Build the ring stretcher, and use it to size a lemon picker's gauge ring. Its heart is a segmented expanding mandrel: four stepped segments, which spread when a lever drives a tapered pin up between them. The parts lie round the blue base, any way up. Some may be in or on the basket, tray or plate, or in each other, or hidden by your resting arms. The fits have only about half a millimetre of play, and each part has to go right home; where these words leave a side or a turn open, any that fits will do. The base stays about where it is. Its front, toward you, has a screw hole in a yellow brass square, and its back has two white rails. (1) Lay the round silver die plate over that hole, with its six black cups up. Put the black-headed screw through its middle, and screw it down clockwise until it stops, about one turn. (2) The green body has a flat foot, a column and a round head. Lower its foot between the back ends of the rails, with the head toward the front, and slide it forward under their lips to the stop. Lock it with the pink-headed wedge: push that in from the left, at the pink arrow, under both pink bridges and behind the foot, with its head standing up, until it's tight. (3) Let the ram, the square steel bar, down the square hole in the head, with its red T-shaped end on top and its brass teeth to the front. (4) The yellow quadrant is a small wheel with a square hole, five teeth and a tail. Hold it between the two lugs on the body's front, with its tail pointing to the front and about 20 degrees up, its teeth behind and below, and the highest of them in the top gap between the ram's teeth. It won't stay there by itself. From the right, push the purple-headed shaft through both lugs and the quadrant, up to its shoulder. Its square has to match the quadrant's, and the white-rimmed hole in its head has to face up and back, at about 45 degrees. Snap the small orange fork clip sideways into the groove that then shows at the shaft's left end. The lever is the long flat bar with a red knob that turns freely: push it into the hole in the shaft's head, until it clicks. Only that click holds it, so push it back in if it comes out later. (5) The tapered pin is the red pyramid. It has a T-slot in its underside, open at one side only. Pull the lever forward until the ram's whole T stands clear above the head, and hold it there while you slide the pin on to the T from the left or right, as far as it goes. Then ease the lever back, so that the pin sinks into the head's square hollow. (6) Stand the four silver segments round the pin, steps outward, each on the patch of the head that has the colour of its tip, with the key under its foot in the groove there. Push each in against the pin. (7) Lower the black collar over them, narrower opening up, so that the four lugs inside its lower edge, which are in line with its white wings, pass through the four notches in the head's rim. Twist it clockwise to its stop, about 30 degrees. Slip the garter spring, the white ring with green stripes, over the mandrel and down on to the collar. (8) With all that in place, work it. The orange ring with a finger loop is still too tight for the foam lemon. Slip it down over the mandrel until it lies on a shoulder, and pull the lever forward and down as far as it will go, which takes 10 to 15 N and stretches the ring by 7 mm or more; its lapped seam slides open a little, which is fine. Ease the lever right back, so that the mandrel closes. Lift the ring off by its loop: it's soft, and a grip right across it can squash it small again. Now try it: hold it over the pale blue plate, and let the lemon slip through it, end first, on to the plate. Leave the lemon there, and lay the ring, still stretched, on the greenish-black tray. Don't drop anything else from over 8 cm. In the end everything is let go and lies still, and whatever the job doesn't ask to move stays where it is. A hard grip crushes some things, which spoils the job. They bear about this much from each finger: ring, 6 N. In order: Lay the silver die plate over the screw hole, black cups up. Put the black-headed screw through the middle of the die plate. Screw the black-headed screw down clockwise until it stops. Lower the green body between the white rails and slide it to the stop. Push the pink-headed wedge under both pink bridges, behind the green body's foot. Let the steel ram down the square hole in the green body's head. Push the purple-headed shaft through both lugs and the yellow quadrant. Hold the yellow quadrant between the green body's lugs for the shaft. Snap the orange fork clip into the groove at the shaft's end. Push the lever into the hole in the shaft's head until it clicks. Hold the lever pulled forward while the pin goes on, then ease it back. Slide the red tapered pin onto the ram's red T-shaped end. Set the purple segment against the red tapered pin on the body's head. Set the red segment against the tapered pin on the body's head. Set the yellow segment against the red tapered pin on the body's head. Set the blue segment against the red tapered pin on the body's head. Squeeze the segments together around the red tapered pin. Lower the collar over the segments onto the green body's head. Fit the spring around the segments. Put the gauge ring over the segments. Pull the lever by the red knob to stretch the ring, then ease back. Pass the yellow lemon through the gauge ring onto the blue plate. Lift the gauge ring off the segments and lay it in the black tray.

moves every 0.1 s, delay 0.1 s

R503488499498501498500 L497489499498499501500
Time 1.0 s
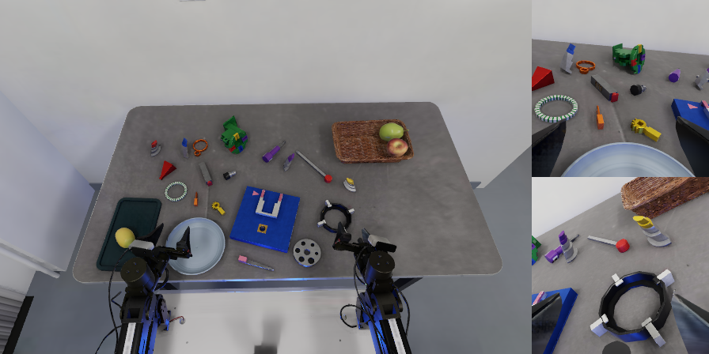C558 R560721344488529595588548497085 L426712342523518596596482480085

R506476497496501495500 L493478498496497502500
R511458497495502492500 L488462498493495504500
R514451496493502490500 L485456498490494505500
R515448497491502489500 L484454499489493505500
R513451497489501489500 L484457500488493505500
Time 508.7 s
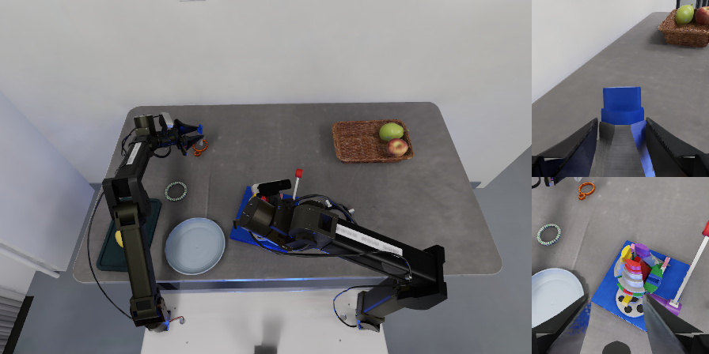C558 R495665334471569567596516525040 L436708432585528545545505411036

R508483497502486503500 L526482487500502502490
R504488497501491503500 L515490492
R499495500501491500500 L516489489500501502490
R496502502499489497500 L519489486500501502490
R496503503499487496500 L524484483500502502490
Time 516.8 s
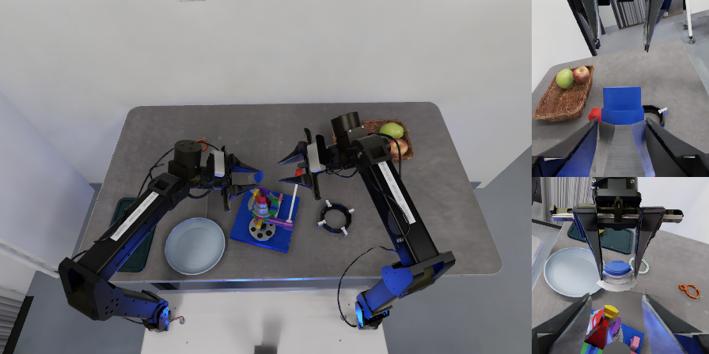C558 R504659354411546505493476597039 L490669356593531517509525404036

R481503501
R482504502
R485504502
R487502502
R489501501
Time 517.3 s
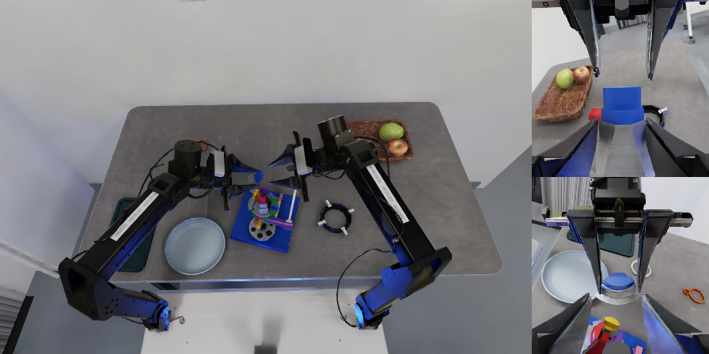C558 R497662355411546504492476597039 L490669356593531517509525404036

R490500501
R491500500
R493499500
R493500500
R492500500
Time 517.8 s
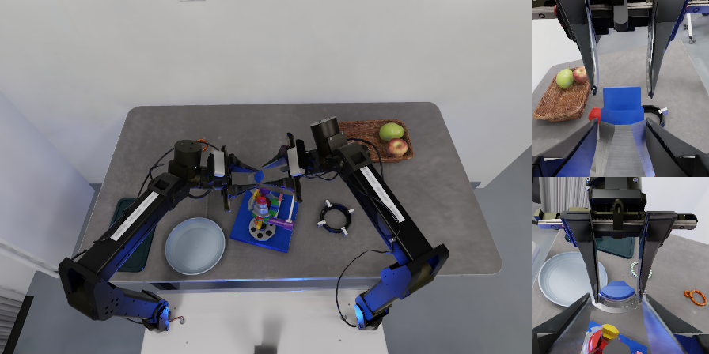C558 R494664355411546505493476597039 L490669356593531517509525404036

R492500499
R495498500
R497497500
R498497499500500502461
R498496499500500502461
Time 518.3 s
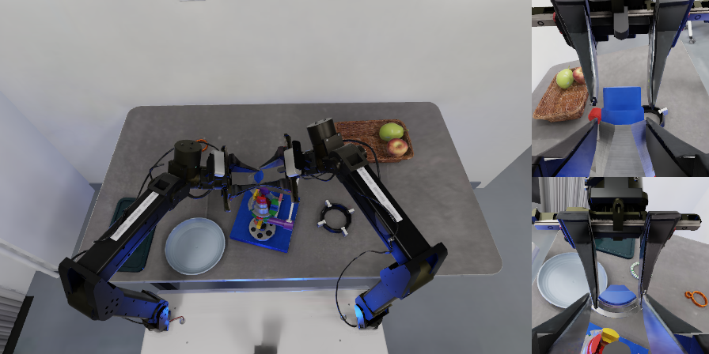C558 R492665355411546505493476597033 L490669356593531517509525404036

R498496499500499502474
R498496499500499502474
R498496499500499502474
R498496499
R498496499
R498496499
R498496499
R498496499
R498496499
R499496498
R499496498
R499496498
R499497498
R499497498
R499497498
R499497498
R499497498
R499497498
R499497498
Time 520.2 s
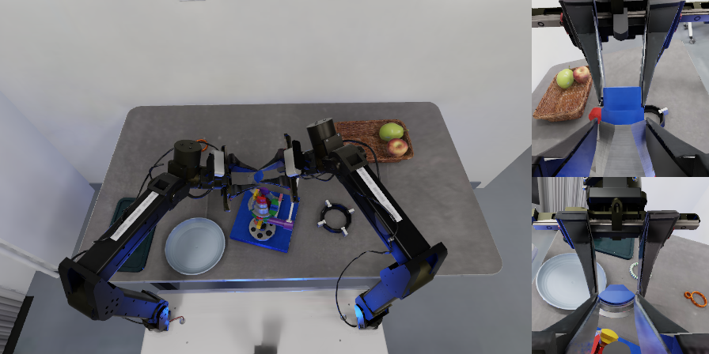C558 R492665355411545505493476597026 L490669357593531517509525404036

R499497498
R499497498
R499498498
R499498498
R499498498
R499498498
R499498498
R499498498
R499498499
R499498499 L500501500500501500514
R500498499 L500501500500501500512
R500498499 L501501500500501500511
L500502499
L500503499
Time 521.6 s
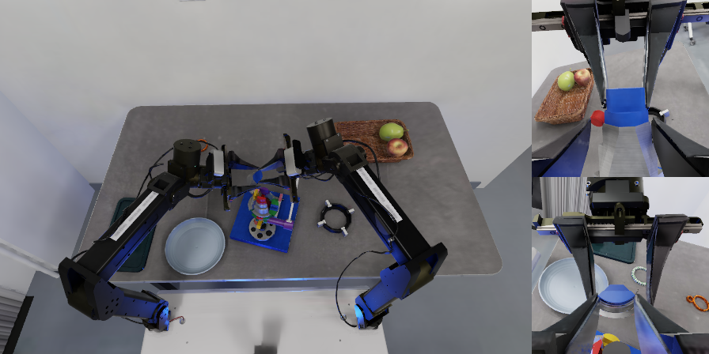C558 R491664355410544504493477597026 L490668357594530517509526404047

L500503499
R501502501 L495502499
R501502501 L490501498
R501502501 L483499497
R501502501 L482498496
R502503502 L484497495
R502503502 L487497494
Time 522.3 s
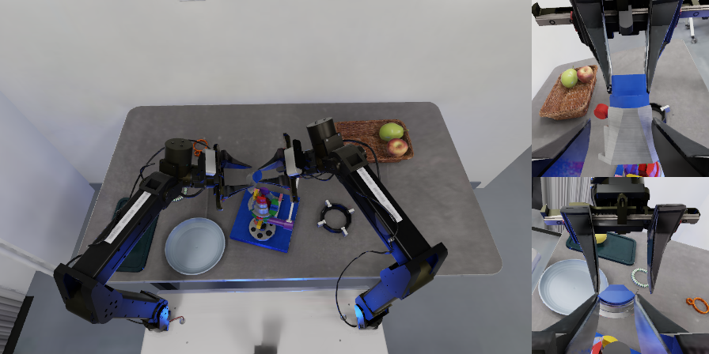C558 R491663354410543503492477597026 L485667357593531518510526404047

R502503502 L490497493
R502504502 L491497494
R502504502 L492497494
R502504502 L493497494
R502504502 L494498493
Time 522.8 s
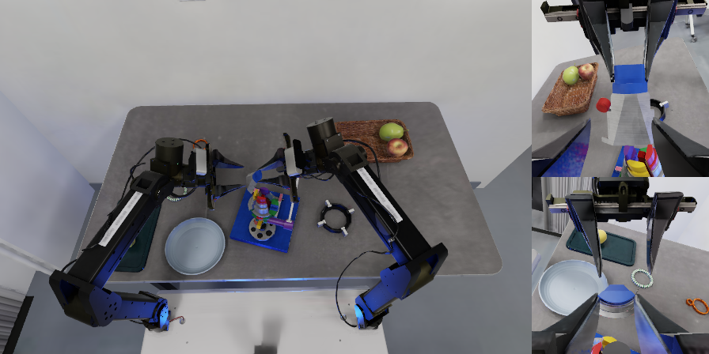C558 R491663354410543503492477597026 L480666356593531518510526404047

R502504502 L494498494
R502504502 L496498495
R502504502 L499499495
R502504502 L500499495
R501504503 L500500495
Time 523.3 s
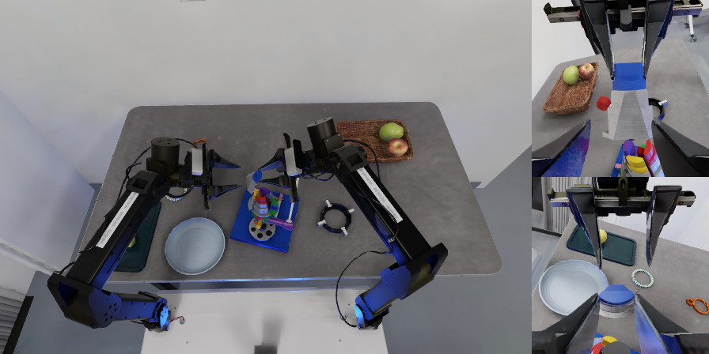C558 R491663354410543503492477597026 L478665356593531518510526404047

R501504503 L500499495
R501503502 L500499495
R501502502 L500500495
R501502502 L500500495
R501502502 L500500495
R501502502 L500500495
R501502502 L500500495
R501502502 L500500497
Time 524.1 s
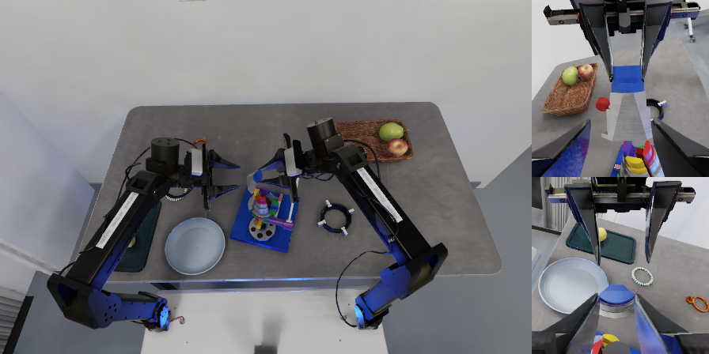C558 R491664354410544504492477597026 L478665355593531517509526404047

hold
hold
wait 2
R502505499497503497490 L504507499497497502500
R504509497495505494490 L509514498494494505500
R508515493492508490490 L514524497491490509510
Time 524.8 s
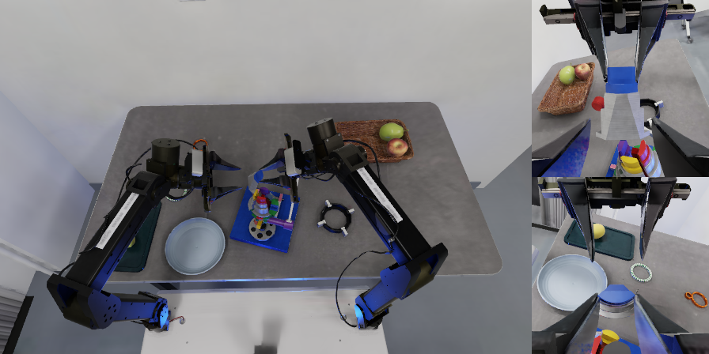C558 R492665355411546505494478597026 L479666354593533517509523403047

R511518490491509488490 L516529497489486510510
R515520489490511487490 L515532496488483511513
R517521489490511486490 L514531497489481510508
R518520488491511485490 L511529496491480510512
R520520487491511485490 L509528495493479509509
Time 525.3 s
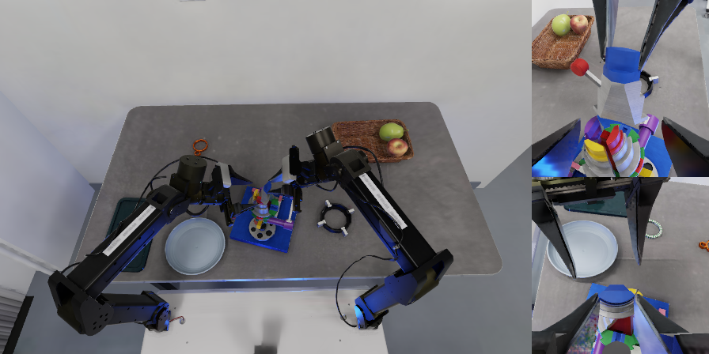C558 R498674351424564510505490599026 L487680350582551527526509404064

R516521493492512485490 L506525494495478507513
R512522499492512485490 L504523493496477506509
R500525511494510486490 L502518494498478504510
R492527520495509487490 L499514494500478503506
R490521519497507491490 L498509497501482501500
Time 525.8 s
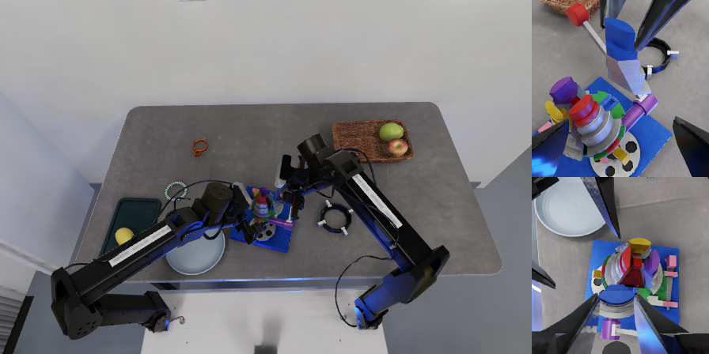C558 R503684351444582513520498598026 L490693344563564544552506415082

R490520516498506494490 L497507495502481500500
R489520514499505495490 L496508492504479499500
R490517511500503497490 L493506489506477497500
R495510506 L491503491507476495500
R497502502 L496502495509476492500
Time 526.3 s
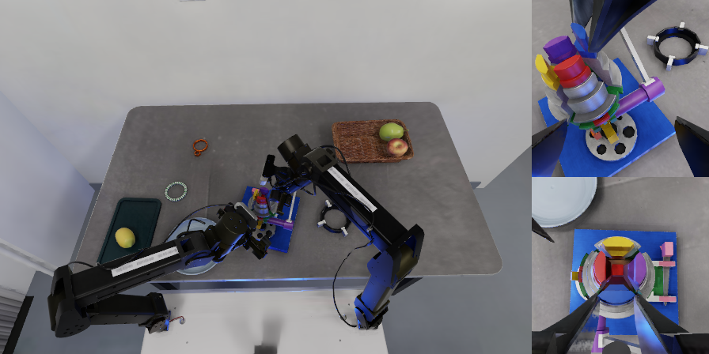C558 R499694357453587513526499597026 L489699338548563562573511433084

R498500501 L501504498510477491500
L507508500510479490500
L509508501510482489500
L508506502509485490500
L506502501508488491500
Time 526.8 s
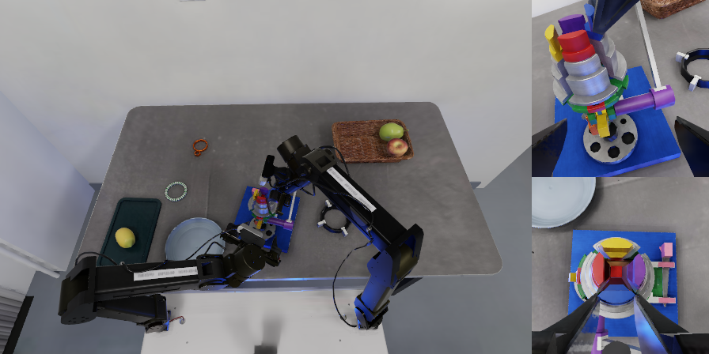C558 R499695357453587514526499597026 L492704335533549580590510457084

L504501499507490492500
L502502499506491493500
L501502499505492494500
L501502499505493494500
L500500499504495495500
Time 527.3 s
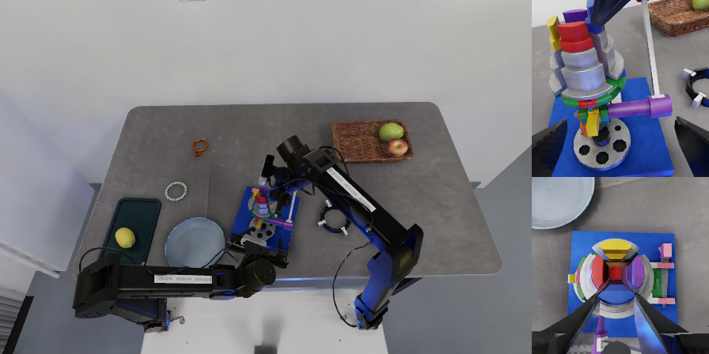C558 R498695357453587514526499596026 L494707334528540587595505468084

L499500499504495496500
L499500498505494495500
L499501499504495497500
L498498501502496498500
L498497502502497498500
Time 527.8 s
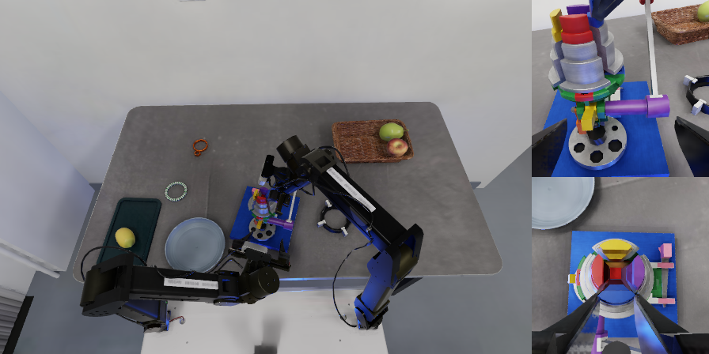C558 R498695357453587514526499596026 L495709333525536590596502472084

L498497501502498499500
L498497501
L497498501
L497497501
L498497501
L498497501
L498497501
L498497501
L498497501
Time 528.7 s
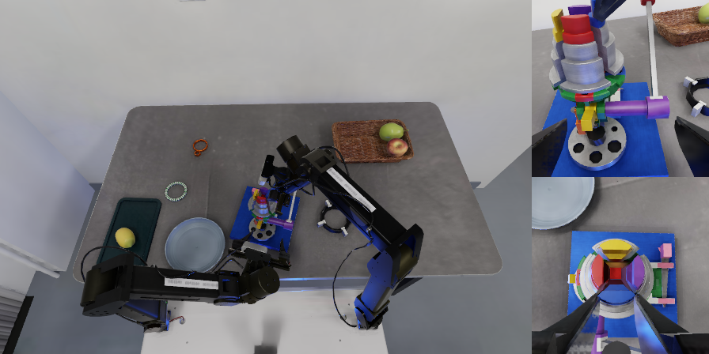C558 R498695357453587514526498596026 L495708333525535590596501473084

L498498501
L499499501
hold
hold
hold
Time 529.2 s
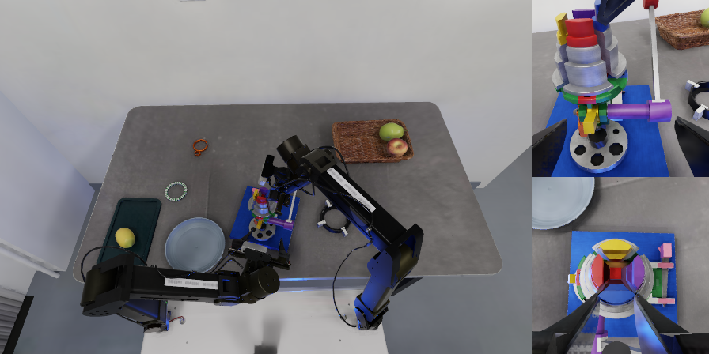C558 R498695357453587514526498596026 L495708333524534591597500474084

R501503500
R501505500499500499490
R501507500
R501508501498500498490
R500508501
R500506501
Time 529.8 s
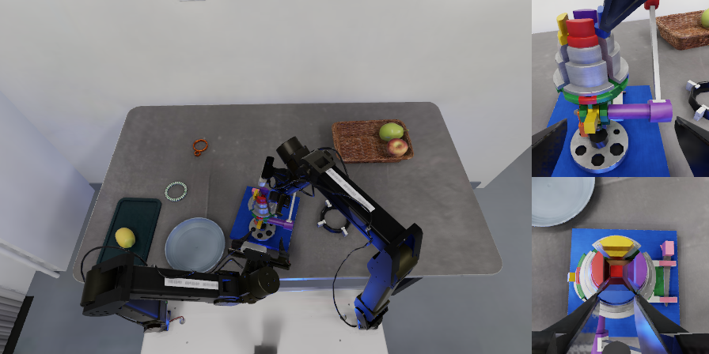C558 R498697357454588513526499596026 L494708333524534591597501474084

R501506501498500499490
R501505501
R501505501
R501503501
R501503501
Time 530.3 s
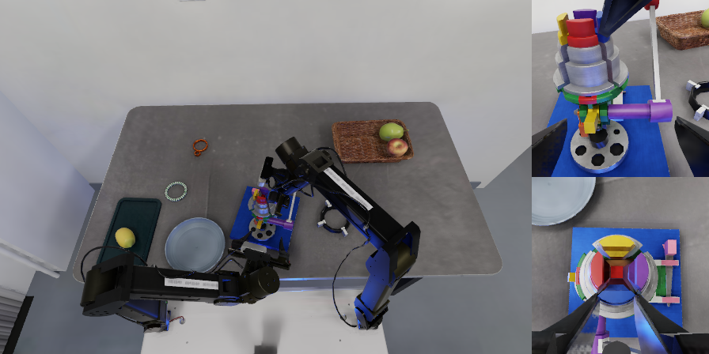C558 R498698357454588512526500596026 L494708333524534591597501474084

R501503501
R501503501
R501503501
R501503501
R501503501
R501503500
R500500500
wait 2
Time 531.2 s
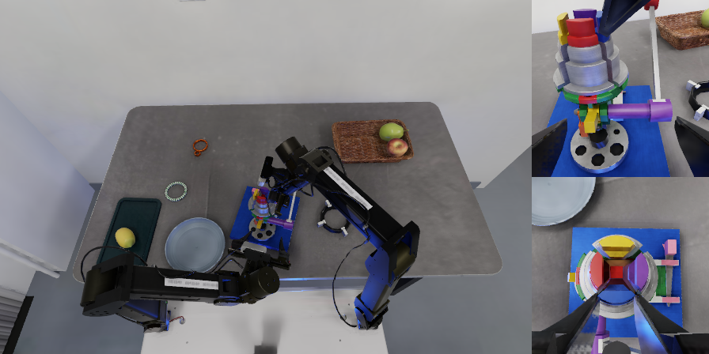C558 R498698358454588512526501596026 L494708333524534591597501474084

hold
hold
R500500500500500500525
R500500500500500500525
R500500500500500500521
R500500499500500501505
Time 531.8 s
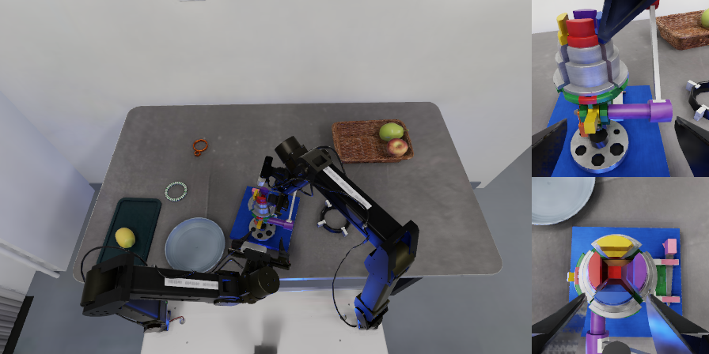C558 R498698358454588512526501596048 L494708333524534591597501474084

hold
hold
R500497499
R500497499
R500498499
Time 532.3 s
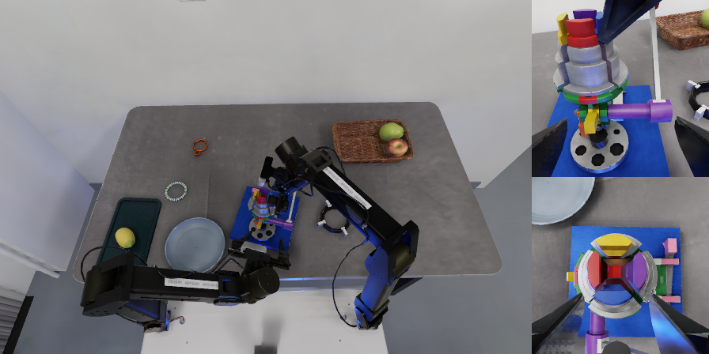C558 R498698358454588512527501596050 L494708333524534591597501474084

hold
hold
R499498499
R499498499
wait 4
R502492499
R505486498
R509479497
R511476495500500500500
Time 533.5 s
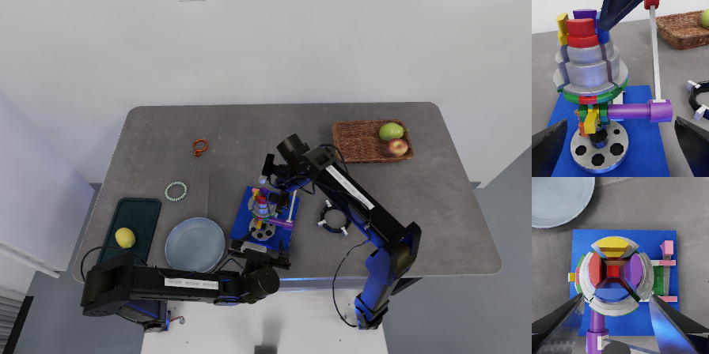C558 R499694358453588512527501596050 L494708333524534591597501474084

R506489497501499504522
R501503499502499508522
R497512502503499508525
R495510503504499508514
R495508502504499507508
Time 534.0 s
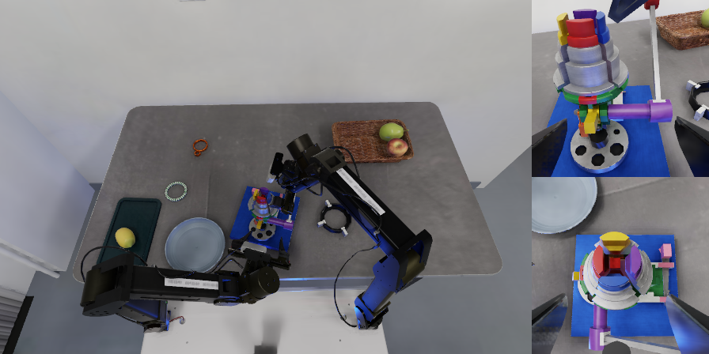C558 R501693357446583514527501596079 L494708333524534591597501474084

R496507502504500506500
R496506502503500505500
R497503502502500503500
R498504501502500503500
R499506500502500504500
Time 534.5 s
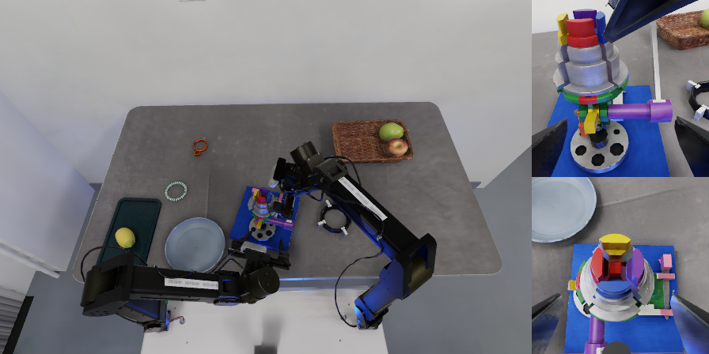C558 R500696357441579517527499596084 L494708333524534591597501474084

R499504500501500503500
hold
hold
hold
hold
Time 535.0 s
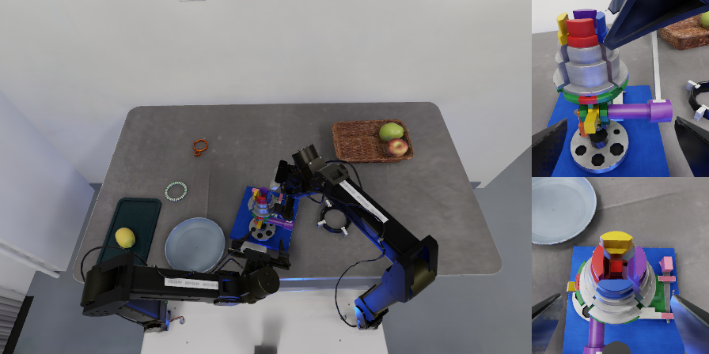C558 R499697357438577518526499596084 L494708333524534591597501474084

R496504501
R492509502
R489513502
R489514503
R492512504
R493510504
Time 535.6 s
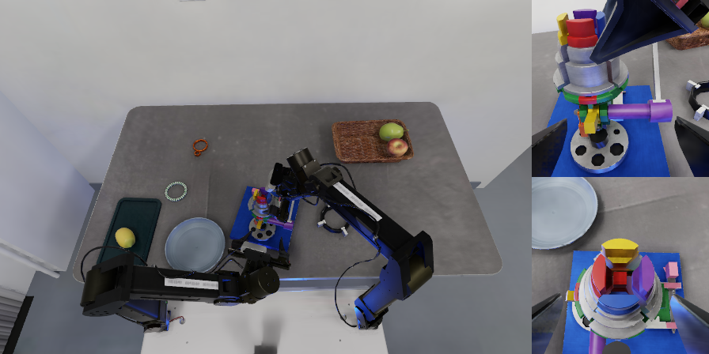C558 R496701357437576517526500597084 L494708333524534591597501474084

R495509503
R495508503
R495508503
R495509503
R496508503
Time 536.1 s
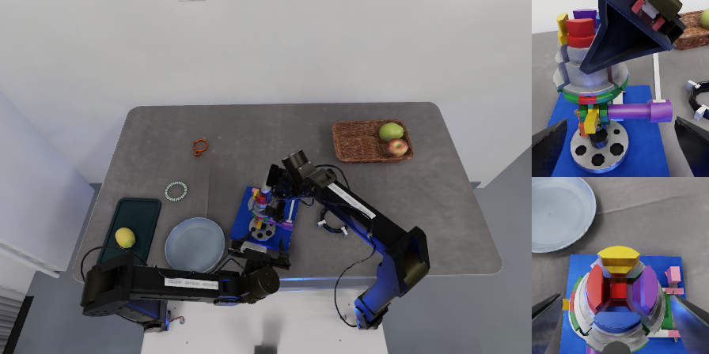C558 R493704358437576517526499597084 L494708333524534591597501474084

R498506502
R499504501
R500503501501501499495
R500503501501501499495
R500502501501501499494
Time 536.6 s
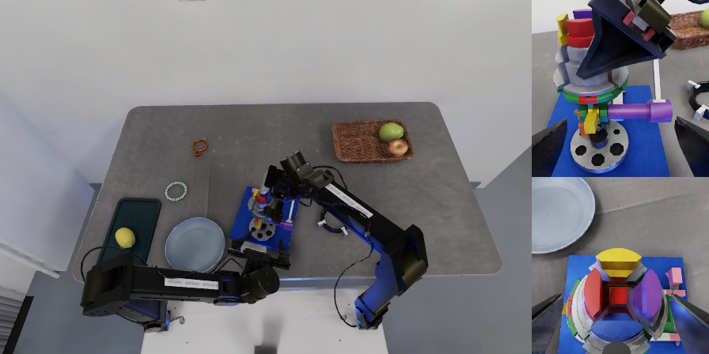C558 R492705359438576518526499596081 L494708333524534591597501474084

R500501501501500499494
R500501501501500499494
R501501501500500499494
R501501501500500499494
R501501501500500499494
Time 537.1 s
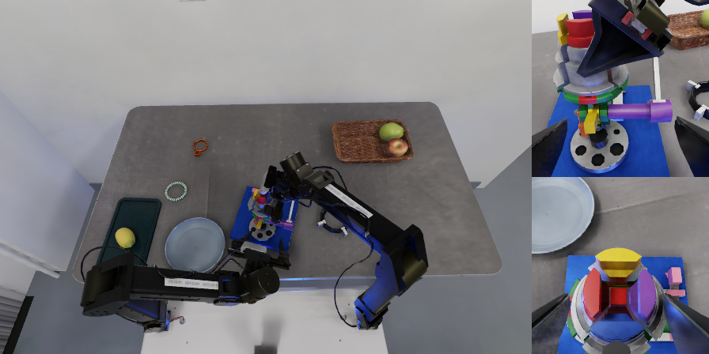C558 R492705359438576518527499596071 L494708333524534591597501474084

R501502500500500499494
R500502500500500499494
R500502500500500499494
R500502500500500499494
R500502500500500499495
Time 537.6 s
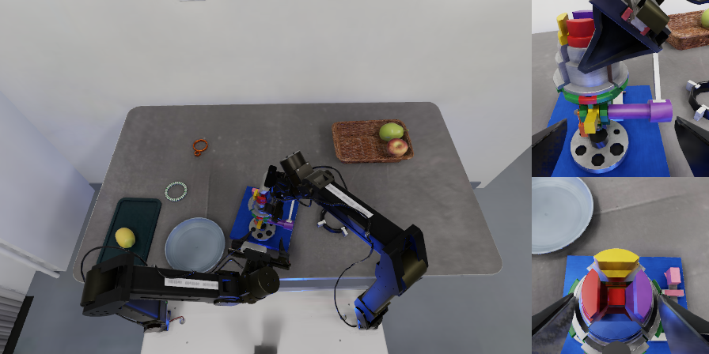C558 R492705359438576518527499596064 L494708333524534591597501474084

R500502500500500499495
R500502500500500499507
hold
hold
hold
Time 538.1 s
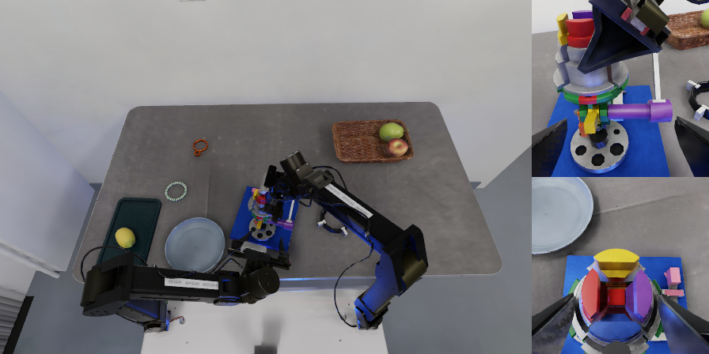C558 R492705359438576518527499596064 L494708333524534591597501474084

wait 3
R501501500500500500520
R501501500500500500520
R500499499500500501513
R499497500
R499497500
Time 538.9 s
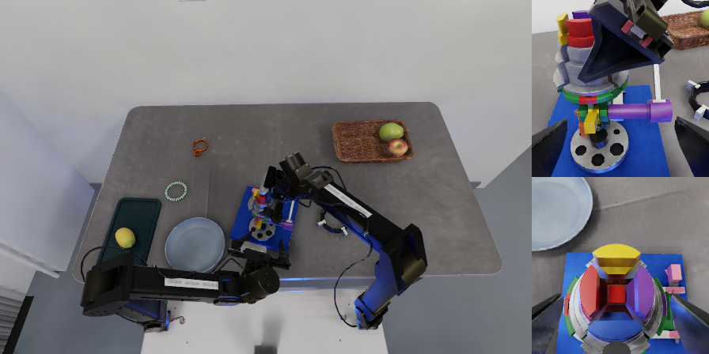C558 R493707359439577518527499596083 L494708333524534591597501474084

R499496500
R499496500
R499496500
R499496500
R499496500
R500497500
R500498500
hold
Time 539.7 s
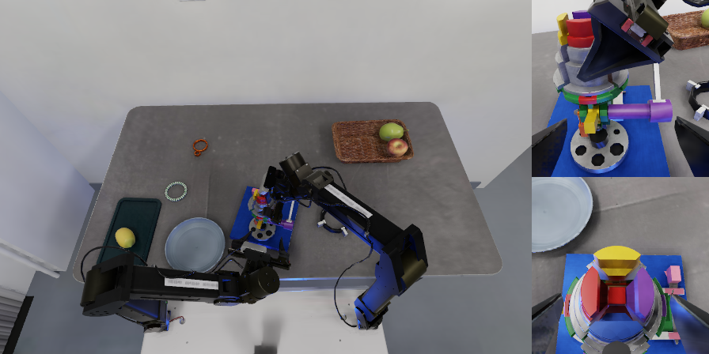C558 R492706359438576519527498596083 L494708333524534591597501474084

hold
R504494499
R509489497
R515481495
R519477493
R524482491499500497495
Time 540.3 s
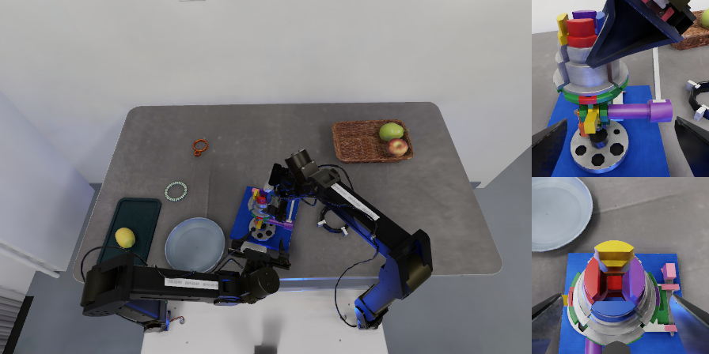C558 R496701358438576519528499596083 L494708333524534591597501474084

R526490489498500494495
R530506488497501490494
R533518488497502486494
R529520490497502487494
R528521489497502486494 L499497505498500500500
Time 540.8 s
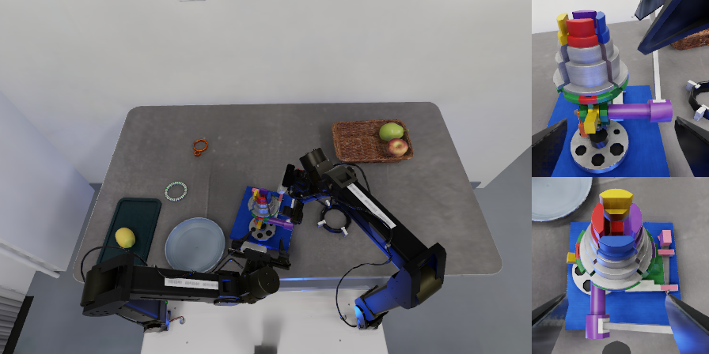C558 R508700354447583518530498595074 L494708333524534591597501474084

R530521488498502486494 L499495511497500501500
R531521487497501486494 L499494513496500501500
R532520487497501485494 L498492518495501502500
R533520485496500484494 L496489523493501502500
R531518485496500486494 L496488523493501502500
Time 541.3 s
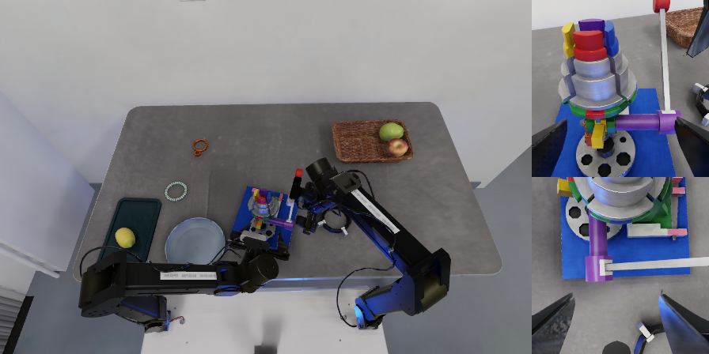C558 R521709349465593516531496595064 L493705339522539589597501476084

R531520489496500484494 L494488522493501502500
R532523493495499482494 L491488523492502502500
R523517496496499486494 L493491516495502501500
R521519501495499486494 L497494508497502501500
R523522505494498484494 L499497504497502501500
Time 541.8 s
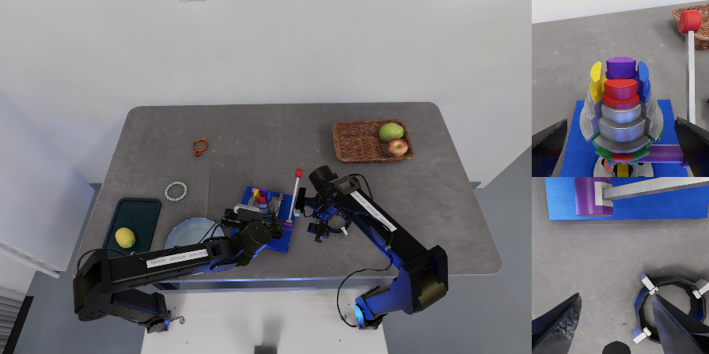C558 R533718346487599510530494595054 L489700350521547586597500476084

R527525506493497481494 L499497503
R524521505493497483494 L500498501
R520515503494497486494
R517512501495498488494 L501498500
R515509500496498490494 L501498500
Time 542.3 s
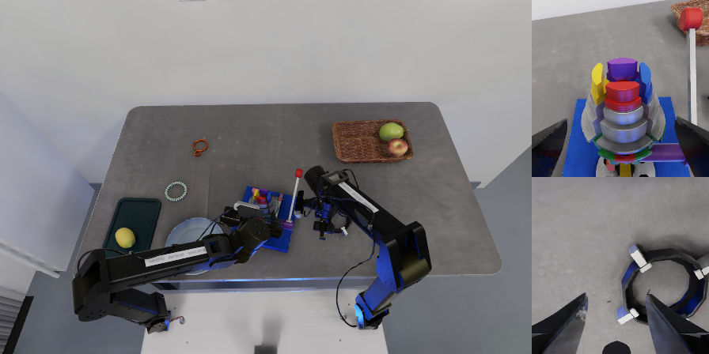C558 R542727349509600502526495597044 L489699350521549584597501475084

R513508499496498492494 L501498500
R512506499496498493494 L501498500
R510506499496498494494 L501498500
R509505498496498494494 L501498501
R509505498496498494494
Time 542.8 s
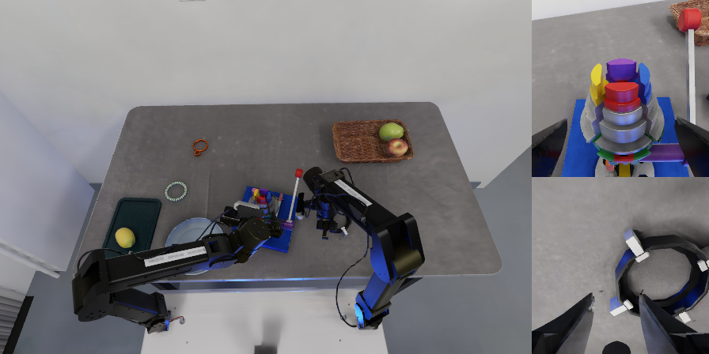C558 R546731350518598499523497597034 L489699350522549584597500475084

R510504498496498494494
R508503498497499495494
R506501497498499496494
R504500497498499497500
R503500496498499498500
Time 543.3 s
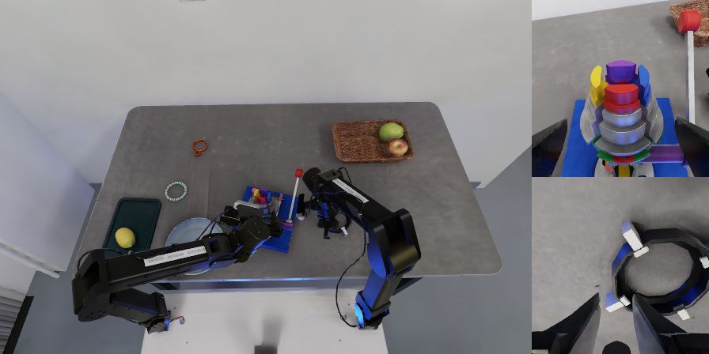C558 R548732351523597498522497598024 L489699350522549584597500474084

R503500496
R503500496
R503500496
R503500496
R503500496
R502500497
R501500498
hold
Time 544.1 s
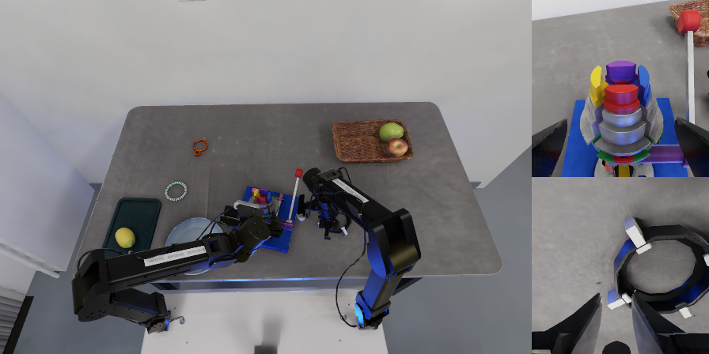C558 R549732350524597497521498598023 L489699350522549584597500474084

hold
L502503506
L503506512
L505507516499500500500
L506506515
L505505511
